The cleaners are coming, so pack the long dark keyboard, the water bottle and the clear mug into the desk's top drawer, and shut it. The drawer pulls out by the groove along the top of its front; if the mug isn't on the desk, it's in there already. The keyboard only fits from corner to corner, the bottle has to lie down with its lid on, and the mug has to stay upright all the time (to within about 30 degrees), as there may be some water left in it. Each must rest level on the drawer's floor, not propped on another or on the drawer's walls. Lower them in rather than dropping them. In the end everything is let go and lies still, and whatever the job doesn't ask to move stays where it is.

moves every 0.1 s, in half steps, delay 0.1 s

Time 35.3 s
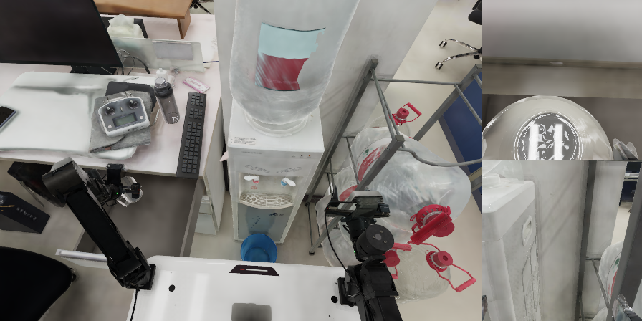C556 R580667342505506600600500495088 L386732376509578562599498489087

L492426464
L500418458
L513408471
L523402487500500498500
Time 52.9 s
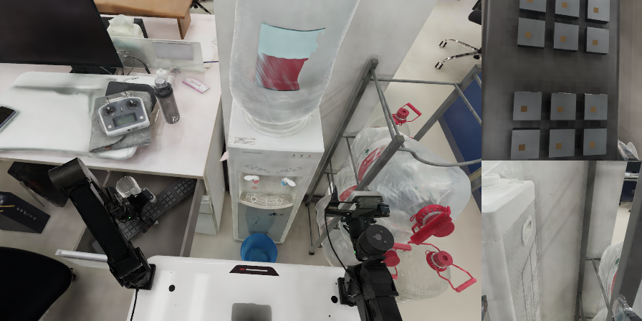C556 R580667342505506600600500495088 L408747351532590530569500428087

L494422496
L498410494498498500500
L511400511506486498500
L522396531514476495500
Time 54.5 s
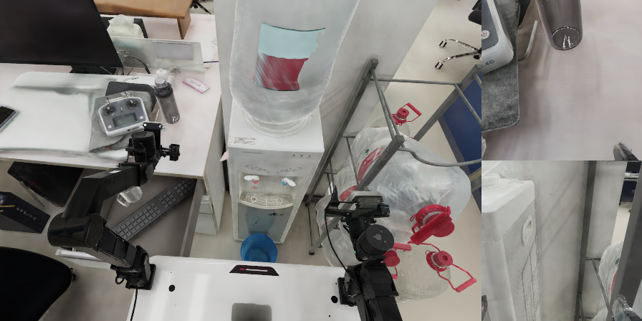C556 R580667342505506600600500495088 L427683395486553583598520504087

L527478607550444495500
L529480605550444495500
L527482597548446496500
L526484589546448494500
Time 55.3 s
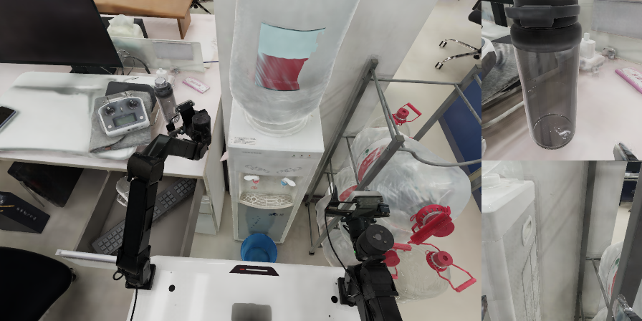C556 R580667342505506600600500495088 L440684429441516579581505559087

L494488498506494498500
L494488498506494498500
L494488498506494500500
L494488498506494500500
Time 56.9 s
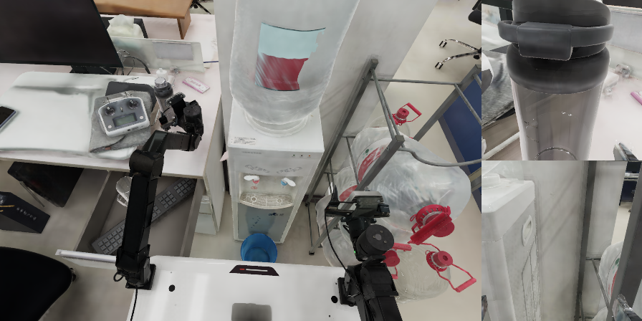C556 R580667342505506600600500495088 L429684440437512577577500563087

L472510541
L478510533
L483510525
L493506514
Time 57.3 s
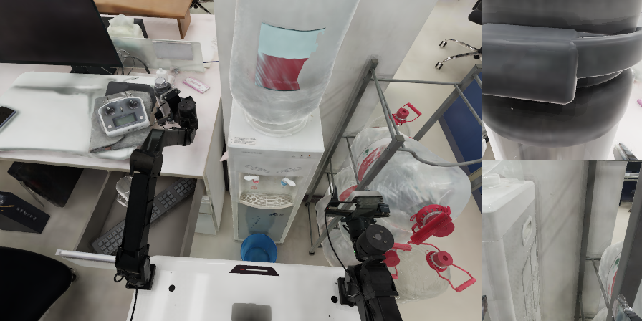C556 R580667342505506600600500495088 L424685447438513577578500563087

L500504506
L504502502498502500470
L504500502498502500470
L502500502498502500483
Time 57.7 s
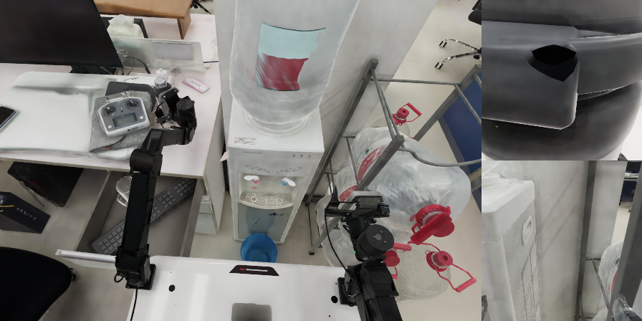C556 R580667342505506600600500495088 L423685448438513577578501562072

L500502500498500500488
L502500500498500500488
L500500500498500500488
hold
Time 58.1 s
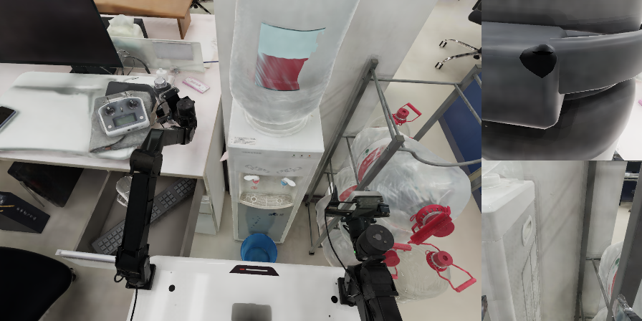C556 R580667342505506600600500495088 L423685448438513578578501562069

hold
L504476496
L506448492
L511440477498502500490
L516434467502504500490
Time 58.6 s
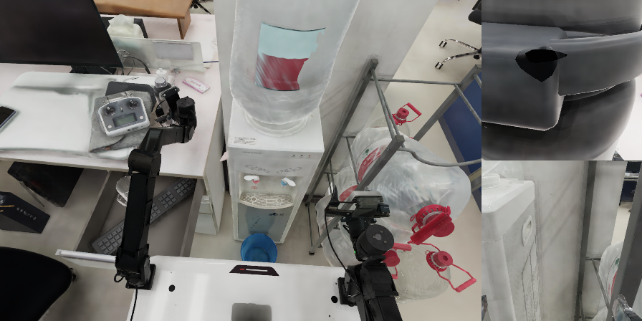C556 R580667342505506600600500495088 L424685446439518577579506561069

L521442439498510498490
L522458415490516499490
L525472391480520499490
L528478378476524497490
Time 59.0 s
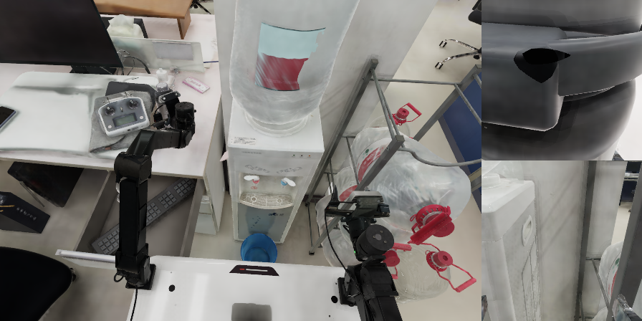C556 R580667342505506600600500495088 L427683431445530578584515553069

L530480374474524497490
L526484377472524497490
L514490381466526500490
L502496384462530500490
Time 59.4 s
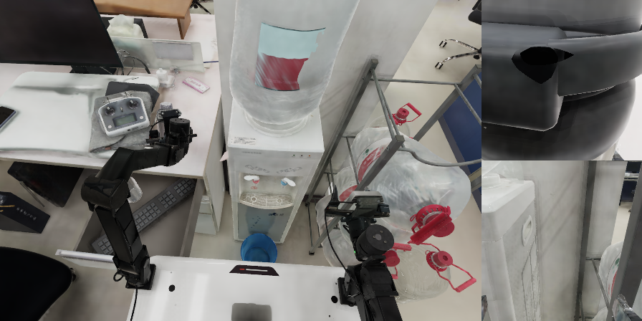C556 R580667342505506600600500495088 L433684404460551576592525531069

L493500394458530500490
L483504405456530502490
L478506413456532504490
L474508417456534504490
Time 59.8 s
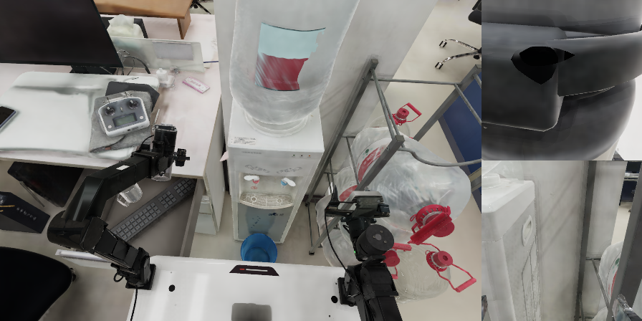C556 R580667342505506600600500495088 L431686381475574562595530503069

L472508419454534502490
L472510419454536502490
L472508421454536502490
L472506423454538502490
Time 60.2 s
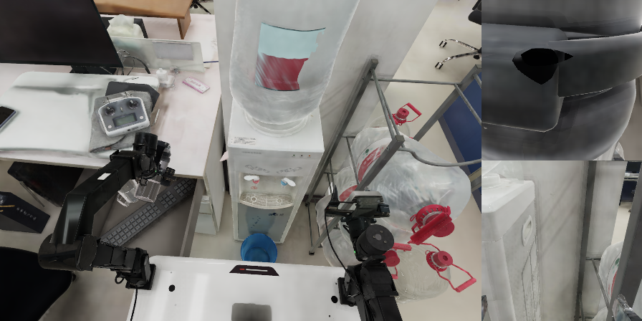C556 R580667342505506600600500495088 L425690363486592537593525474069

L470508421454538502490
L470512417452538502490
L472530413450538503490
L476544411452536502490
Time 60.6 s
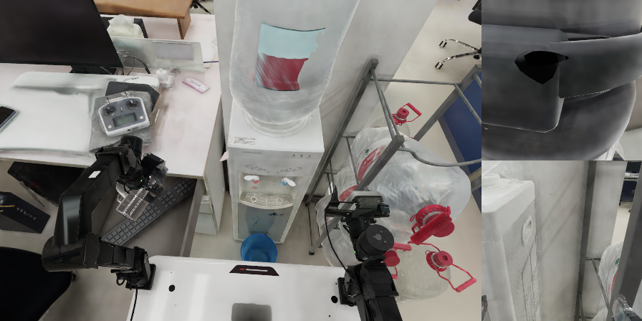C556 R580667342505506600600500495088 L420693346491599509584512448069

L486580423464528502490
L493606438474520503490
L502624462490512502490
L505630482500506504490
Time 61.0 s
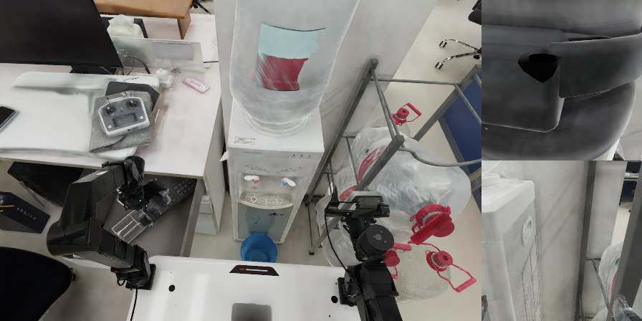C556 R580667342505506600600500495088 L418710331491599486575497434069

L506616492506502504490
L504602496506500504490
L500574502506498502490
L500554502
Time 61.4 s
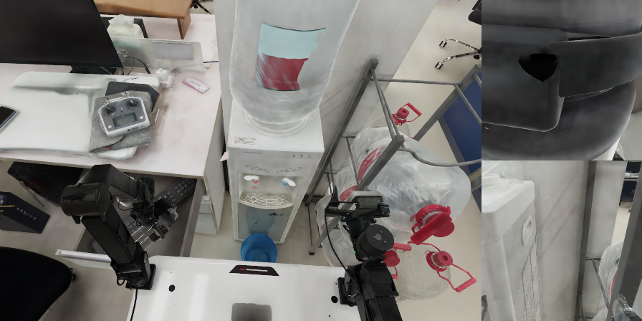C556 R580667342505506600600500495088 L420731327491599487574498432069

L500542502
L500542496
L500538494
L500536494
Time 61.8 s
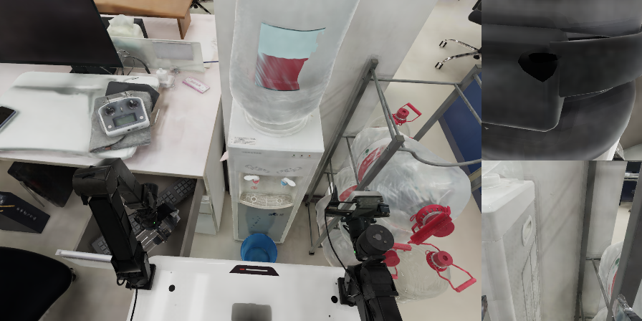C556 R580667342505506600600500495088 L420740328491599489574499433069

L500520496
L500508496
L500502494
L500502492
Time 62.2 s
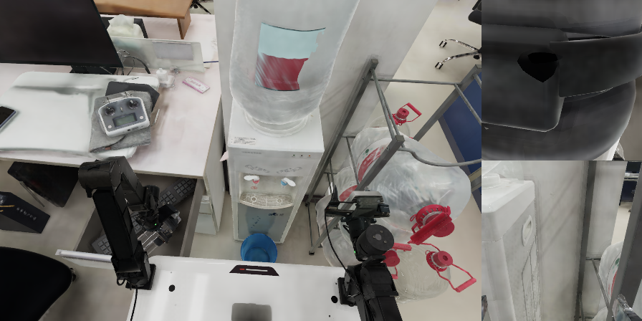C556 R580667342505506600600500495088 L420743328491599490574500433069

L501502490
L501502490
L500500492
L498500496
hold
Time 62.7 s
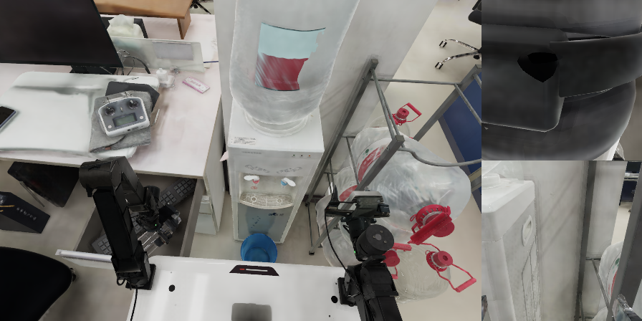C556 R580667342505506600600500495088 L420743328491599489574500433069

hold
L500502498
L500506498
L498504500500500502514
L498502502500500502513
L500502504502500500509
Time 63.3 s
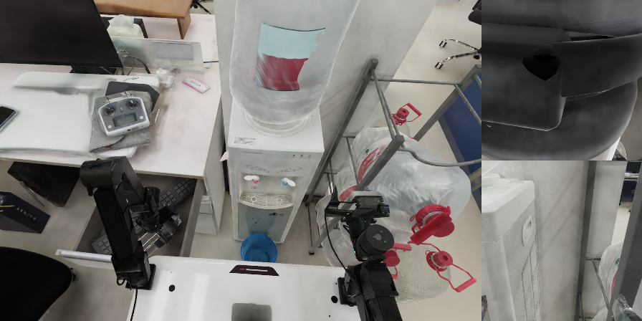C556 R580667342505506600600500495088 L420744327489599488574500433076

L504502504
L504502504
L504502504
L504502504
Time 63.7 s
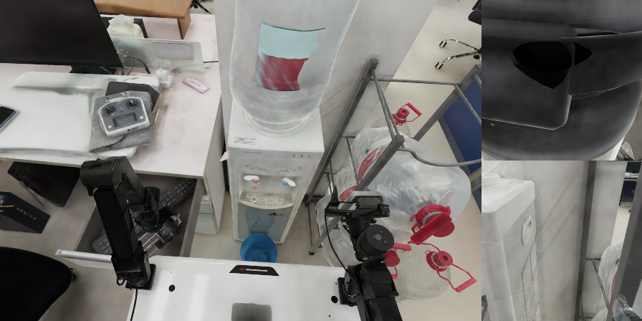C556 R580667342505506600600500495088 L419744327489599488574500433081

hold
L502472504
L500444504
L496420504
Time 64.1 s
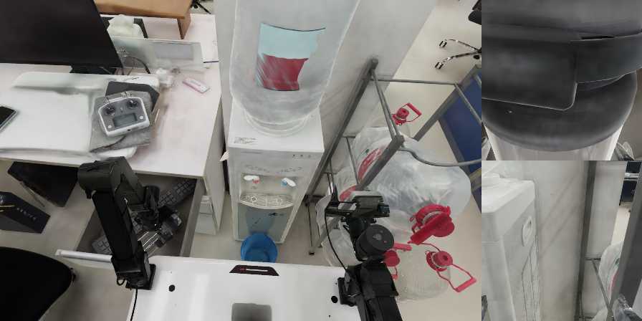C556 R580667342505506600600500495088 L419741328489599490574501433081

L492408498498498498500
L474402495510484492500
L460402492521472485500
L450404493529466483500
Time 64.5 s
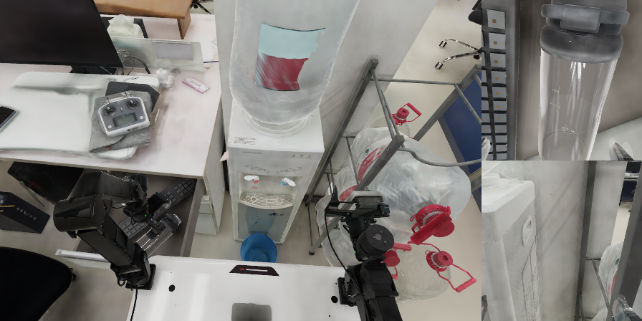C556 R580667342505506600600500495088 L415723330493600496580504440081

L450408497533464480500
L448406501535464480500
L448404505539464478500
L450408506537466480506
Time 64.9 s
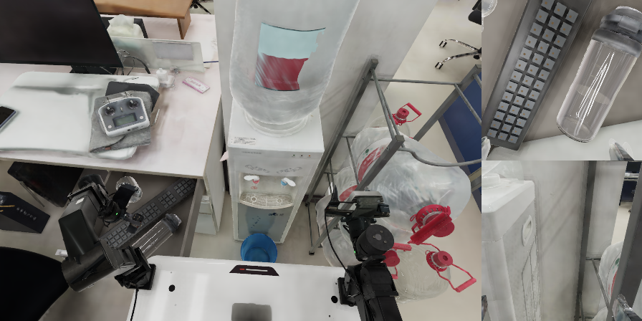C556 R580667342505506600600500495088 L404705329502598519594505466081

L452412506537468480506
L466430508529476485500
L478450507521484489500
L492474506512494493500
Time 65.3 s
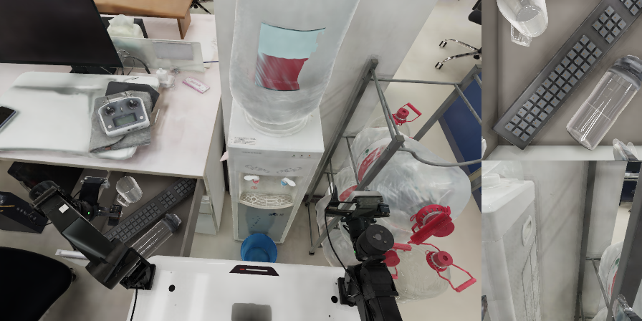C556 R580667342505506600600500495088 L395690330505592539599500488087

L498486506506500498500
L502492504
L500494504
L498494506
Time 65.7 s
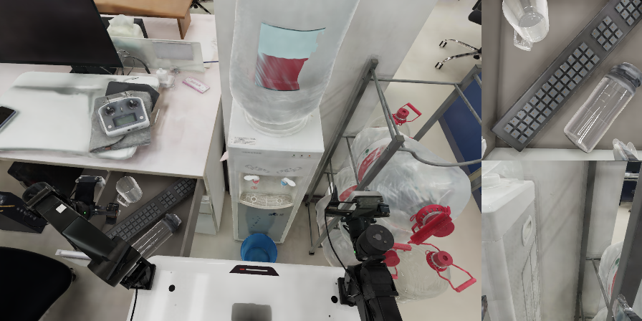C556 R580667342505506600600500495088 L395689330506591541599498490087

L498494506
L498494504
hold
hold
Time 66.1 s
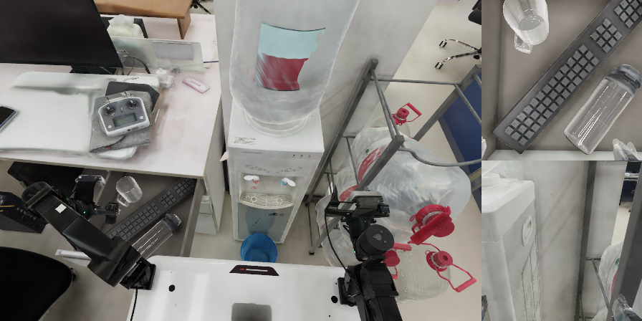C556 R580667342505506600600500495088 L395688331507590542599498489087

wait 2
L491508476
L482518451
L472532415
L465540394
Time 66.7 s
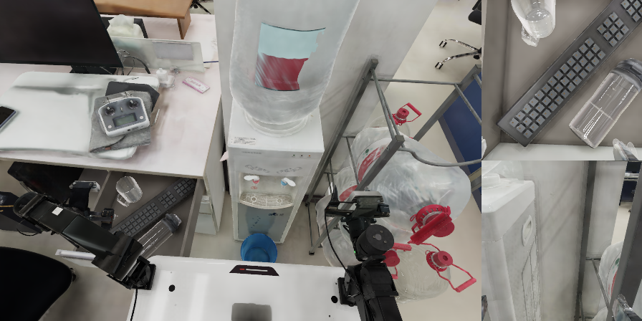C556 R580667342505506600600500495088 L391690324505590543600498491087

L464544384498506500500
L464544386498508502500
L471556407500510502500
L476566425500510502500
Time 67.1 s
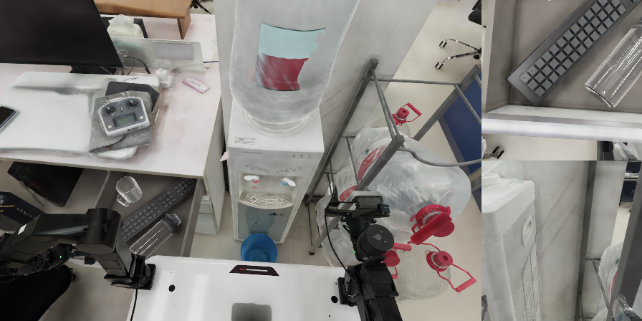C556 R580667342505506600600500495088 L383698303505590543600498493087

L486592457502508502500
L495612478
L500608494502504502500
L496594498504500504500
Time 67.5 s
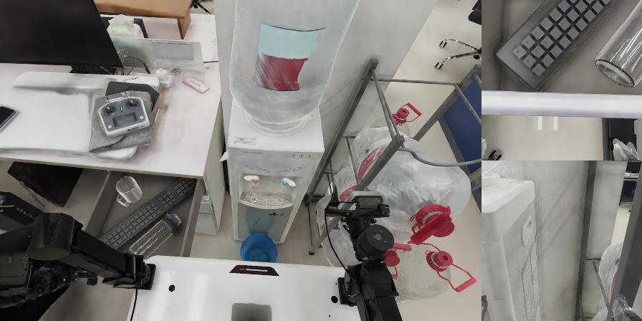C556 R580667342505506600600500495088 L381716296508589545599497489087

L497560516506500504500
L500534530508500502500
L504514542510500499500
L510506546510498496500
